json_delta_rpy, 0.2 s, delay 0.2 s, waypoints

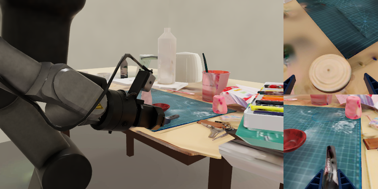R 241 -221 10, 92 23 -31, 25 -97 0, 18. L 129 286 28, 79 -49 -36, -53 -85 0, 88. Camera -142 -729 222, 51 83 -22, 85 -52 0

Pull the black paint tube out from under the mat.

{"right": {"position": {"x": -0.1, "y": 1.2, "z": -0.7}, "rotation": {"roll": 0.1, "pitch": 0.0, "yaw": 0.1}, "grip": 0.36}, "left": {"position": {"x": 15.2, "y": -9.7, "z": -7.5}, "rotation": {"roll": -0.2, "pitch": -0.1, "yaw": -0.1}, "grip": 0.88}}
